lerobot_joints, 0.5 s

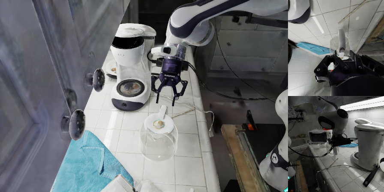R joints 57 -12 -90 -128 29 111 -122, 455 -145 146, 16 64 -75, -97 24 0, 58. Camera 516 431 681, 3 -75 -66, -100 -3 0
{"j1.pos": 57.0, "j2.pos": -12.0, "j3.pos": -90.0, "j4.pos": -127.7, "j5.pos": 28.7, "j6.pos": 111.4, "j7.pos": -121.8, "grip.pos": 65}

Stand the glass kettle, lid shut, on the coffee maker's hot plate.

{"j1.pos": 64.6, "j2.pos": -13.4, "j3.pos": -95.0, "j4.pos": -129.9, "j5.pos": 28.8, "j6.pos": 115.2, "j7.pos": -121.6, "grip.pos": 65}
